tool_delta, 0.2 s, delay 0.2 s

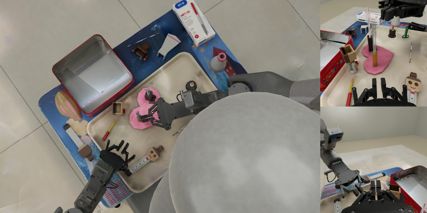R -41 1077 140, -97 6 -24, -24 -5 97, 3. L -107 1174 71, 47 35 81, 87 0 -50, 9. Camera 1241, 0 99 16, 100 0 0

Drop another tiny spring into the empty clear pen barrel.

R504500511499506506497 L500500500500500500499
